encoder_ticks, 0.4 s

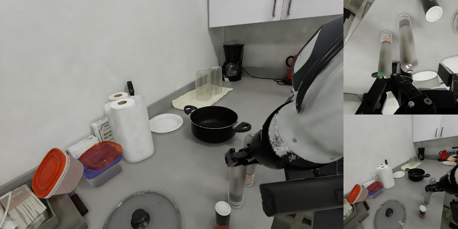R joints 56 2 -5 -148 -56 133 144, 340 253 231, 45 -38 -81, 70 71 5, 70. Camera 250 595 549, 60 -65 -46, -77 -63 -11
2689,2076,1991,359,1407,3565,3685,70

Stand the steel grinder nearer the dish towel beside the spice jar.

2710,2008,2015,342,1478,3500,3632,70
